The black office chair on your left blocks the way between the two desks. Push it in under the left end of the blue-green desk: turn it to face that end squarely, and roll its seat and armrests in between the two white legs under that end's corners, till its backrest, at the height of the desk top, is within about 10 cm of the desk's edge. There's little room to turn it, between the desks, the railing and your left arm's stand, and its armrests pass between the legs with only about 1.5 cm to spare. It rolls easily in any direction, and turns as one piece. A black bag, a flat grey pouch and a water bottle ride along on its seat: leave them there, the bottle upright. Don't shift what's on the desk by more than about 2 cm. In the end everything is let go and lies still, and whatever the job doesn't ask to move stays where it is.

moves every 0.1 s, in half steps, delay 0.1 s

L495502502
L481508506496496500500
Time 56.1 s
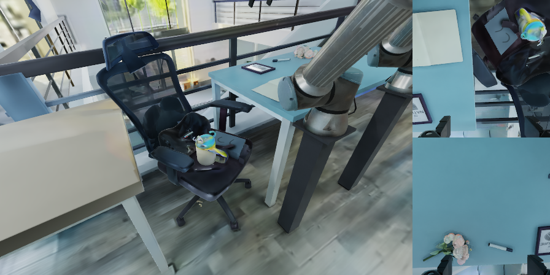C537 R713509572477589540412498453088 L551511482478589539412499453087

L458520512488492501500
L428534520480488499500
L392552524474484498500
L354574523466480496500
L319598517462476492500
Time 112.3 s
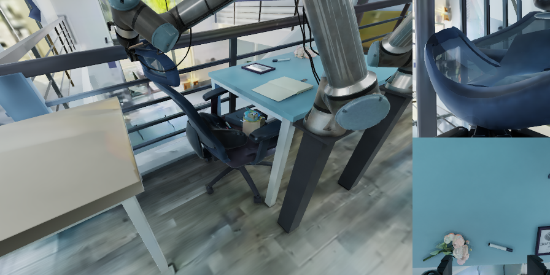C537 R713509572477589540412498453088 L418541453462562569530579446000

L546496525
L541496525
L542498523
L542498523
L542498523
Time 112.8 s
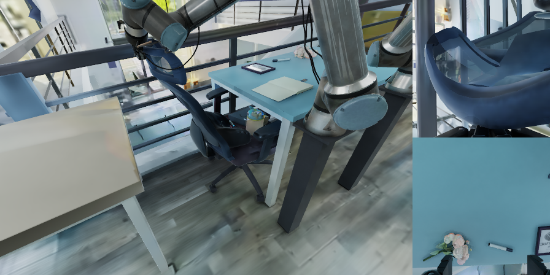C537 R713509572477589540412498453088 L425541456462562569530579446000

L544498524
L545498527
L545498527
L546498525
L542498523
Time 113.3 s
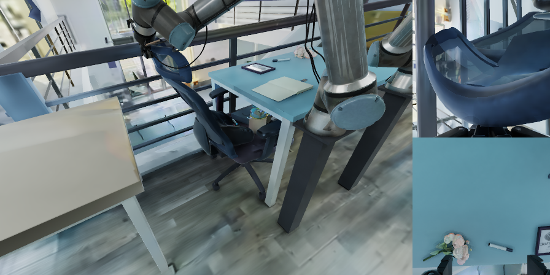C537 R713509572477589540412498453088 L431541460462562569530579446000

L542498523
L542498523
L542498523
L544498524
L546496525
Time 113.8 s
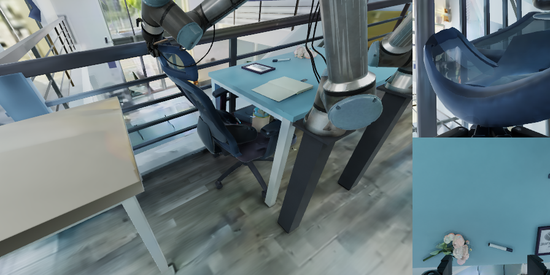C537 R713509572477589540412498453088 L437541463462562569530579446000

L546498525
L546498525
L542498523
L542498523
L542498523
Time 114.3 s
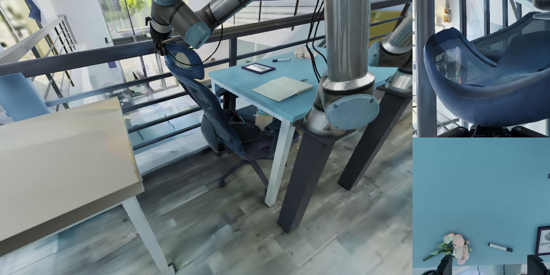C537 R713509572477589540412498453088 L443541467462562569530579446000

L542498523
L544498524
L546498525
L546498525
L546498525
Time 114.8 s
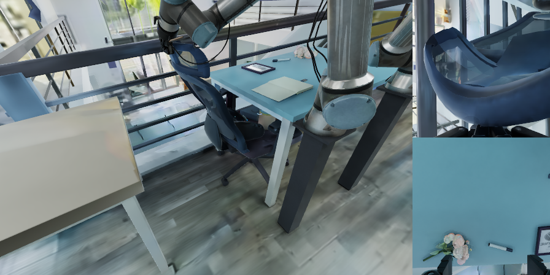C537 R713509572477589540412498453088 L449541470462562569530579446000

L542498523
L540498522
L542498523
L542498523
L544498524
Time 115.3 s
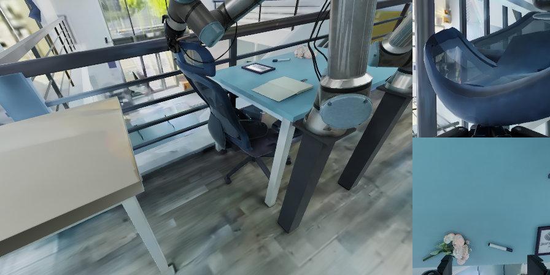C537 R713509572477589540412498453088 L455541474462562569530579446000

L546498525
L546498523
L546498523
L543498522
L542498523
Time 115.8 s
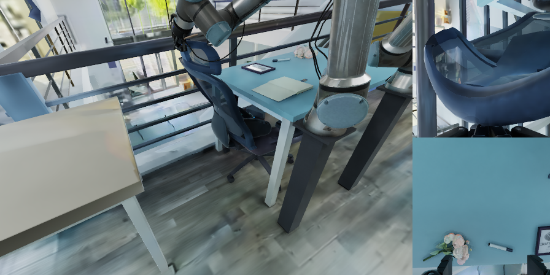C537 R713509572477589540412498453088 L462541477462562569530579446000

L542498523
L542498523
L544498524
L544500524
L546500525
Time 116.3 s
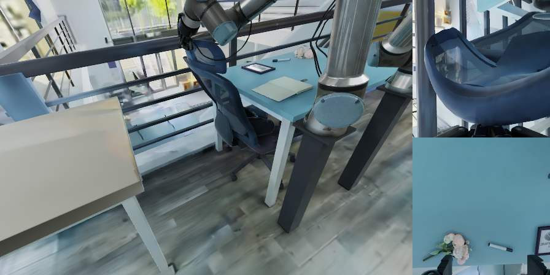C537 R713509572477589540412498453088 L468541481462562569530579446000

L546500525
L543500522
L543498522
L543498522
L542498523
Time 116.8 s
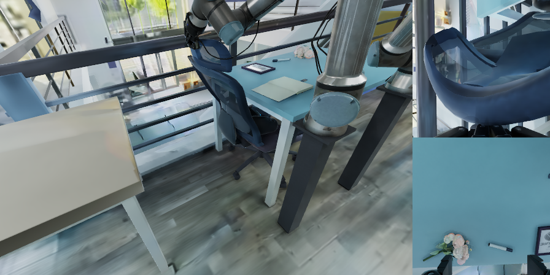C537 R713509572477589540412498453088 L474541484462562569530579446000

L544498524
L544498524
L546498525
L540498522
L540500522
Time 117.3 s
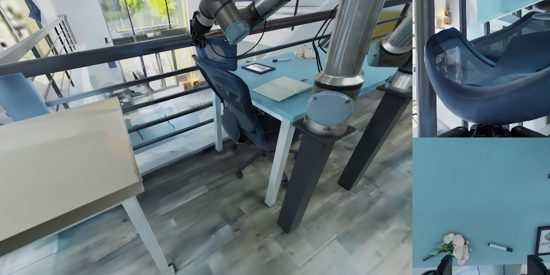C537 R713509572477589540412498453088 L480541487462562569530579446000

L541500521
L541500521
L539500520
L536500518
L515496505
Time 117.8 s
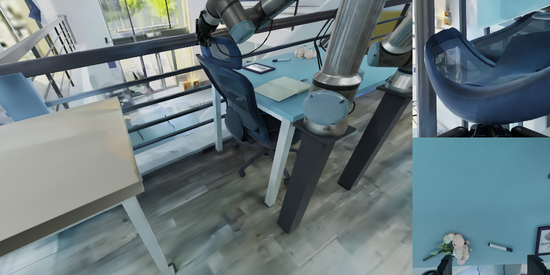C537 R713509572477589540412498453088 L486541491462562569530579446000

L498494495
L485490486
L479484478500500500540
L477476475500500500540
L478470473500500500540
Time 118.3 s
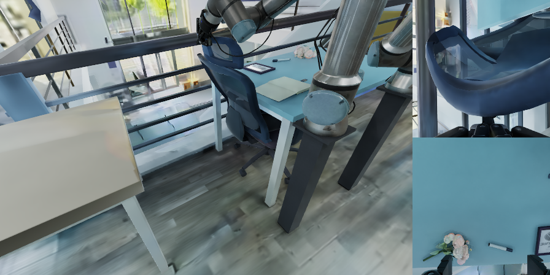C537 R713509572477589540412498453088 L486540490462562569530579446000

L480466472500500500540
L480462472500500500540
L481460470500500500540
L482460473500500500540
L487458473500500500540
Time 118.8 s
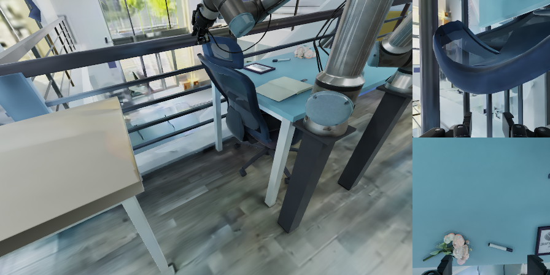C537 R713509572477589540412498453088 L483535486462562569530579446045

L490458475500500500537
L495456475500500500523
L496454476500500500510
L496454476500500500507
L496452476
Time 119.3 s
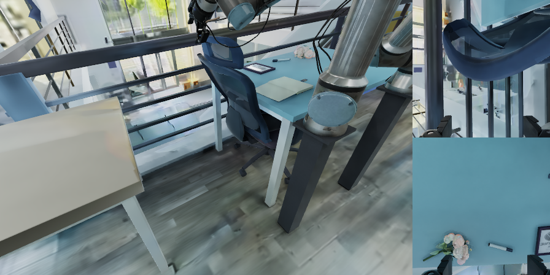C537 R713509572477589540412498453088 L482529483462562569530579446086

L498458477
L499468484
L499478488
L501486494
L500492496
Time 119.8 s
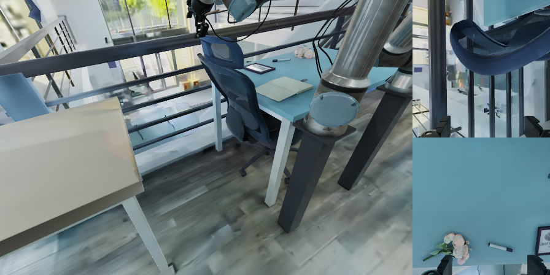C537 R713509572477589540412498453088 L482524480462562569530578446087

L499494497
L501496498
hold
hold
hold
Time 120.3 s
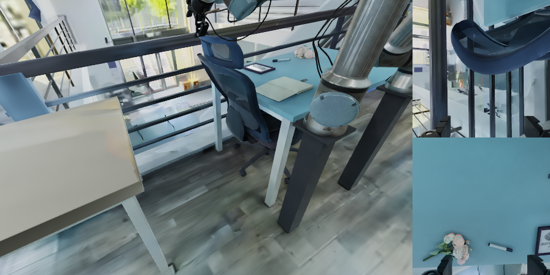C537 R713509572477589540412498453088 L482523479462562569530579446087

hold
hold
hold
hold
hold
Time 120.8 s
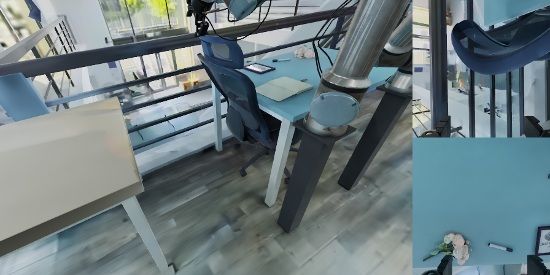C537 R713509572477589540412498453088 L482523479462562569530579446087

hold
hold
hold
hold
hold
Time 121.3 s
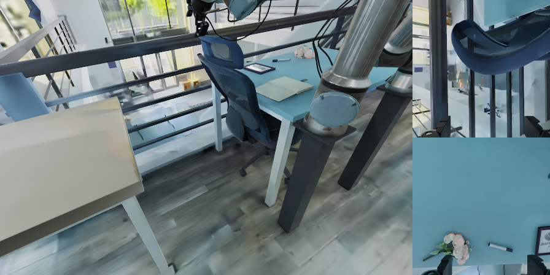C537 R713509572477589540412498453088 L482523479462562569530579446087

hold
hold
hold
hold
hold
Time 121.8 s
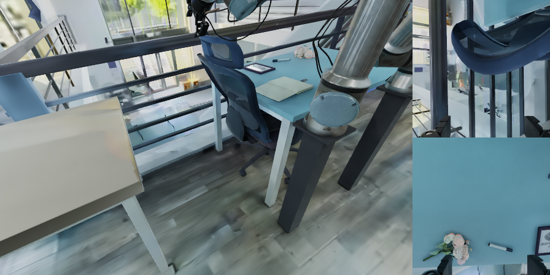C537 R713509572477589540412498453088 L482523479462562569530579446087

done
